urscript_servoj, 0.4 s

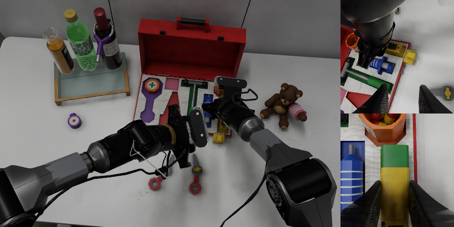R joints 25 122 -79 -29 32 49, 460 -140 47, 49 -1 -87, -4 -100 0, 26. L joints -51 100 -71 1 23 30, 315 -50 180, 41 -50 -77, -91 -29 -30, 30. Camera 4 -22 954, 42 4 -91, 10 -99 0
servoj([0.4428, 2.1274, -1.3822, -0.5092, 0.5501, 0.8586]) # right
rq_move(189) # right
servoj([-0.8820, 1.7460, -1.2448, 0.0134, 0.4029, 0.5303]) # left
rq_move(179) # left

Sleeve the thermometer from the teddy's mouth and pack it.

servoj([0.4430, 2.1372, -1.3729, -0.5287, 0.5315, 0.8727]) # right
rq_move(255) # right
rq_move(178) # left
